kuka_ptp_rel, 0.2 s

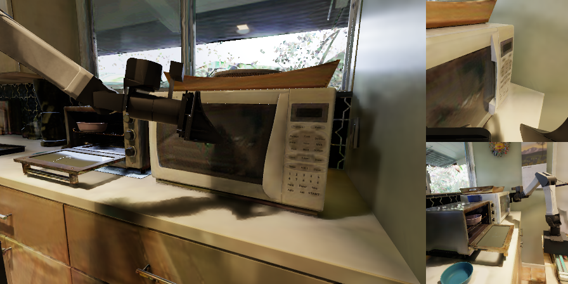R joints -42 100 64 26 12 1, 371 -378 188, 58 -80 -17, -81 -59 2, 72. Camera -43 -606 260, 86 49 -17, 50 -87 1

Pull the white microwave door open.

PTP_REL {A1 -0.07, A2 0.27, A3 0.30, A4 -0.05, A5 -0.10, A6 0.05}
GRIP(70.8)
